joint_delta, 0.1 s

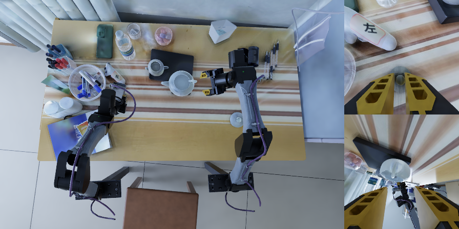R joints 1 126 113 -72 -41 80, 445 -194 133, 6 65 -75, -97 -15 -20, 48. L joints -15 109 58 -3 3 4, 431 184 19, 56 -20 -81, -34 -94 0, 14. Camera 225 -36 1173, 9 -1 -100, -5 -100 1

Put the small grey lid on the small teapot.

R479328332572651304501 L493470543388494494486
